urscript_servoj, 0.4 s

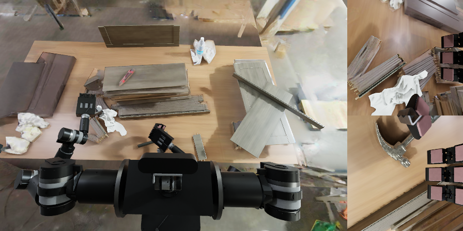R joints 112 -105 -146 -60 -126 6 99, 391 91 75, 4 66 -75, 98 10 14, 44, tips -25 92 161, -31 136 164, -36 157 140, -34 176 113. L joints 63 40 110 111 1 -49 146, 529 560 248, 55 -52 -66, -58 -80 15, 77, tips -24 -97 160, -8 -176 184, -14 -199 159, -15 -216 130. Camera -38 -15 1370, 43 1 -90, 2 -100 0
servoj([1.9609, -1.8320, -2.5503, -1.0543, -2.2070, 0.0967, 1.7211]) # right
rq_move(159) # right
set_thumb([-0.025, 0.092, 0.161]) # right
set_index([-0.031, 0.136, 0.164]) # right
set_middle([-0.036, 0.157, 0.140]) # right
set_ring([-0.034, 0.176, 0.113]) # right
servoj([1.0970, 0.6935, 1.9172, 1.9297, 0.0114, -0.8544, 2.5471]) # left
rq_move(95) # left
set_thumb([-0.024, -0.097, 0.160]) # left
set_index([-0.008, -0.176, 0.184]) # left
set_middle([-0.014, -0.199, 0.159]) # left
set_ring([-0.015, -0.216, 0.130]) # left

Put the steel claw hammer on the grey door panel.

servoj([2.0726, -1.8669, -2.7885, -0.8116, -2.0931, 0.3322, 1.8291]) # right
rq_move(163) # right
set_thumb([-0.025, 0.092, 0.160]) # right
set_middle([-0.036, 0.158, 0.140]) # right
set_ring([-0.033, 0.177, 0.114]) # right
set_middle([-0.014, -0.200, 0.160]) # left
set_ring([-0.014, -0.217, 0.130]) # left
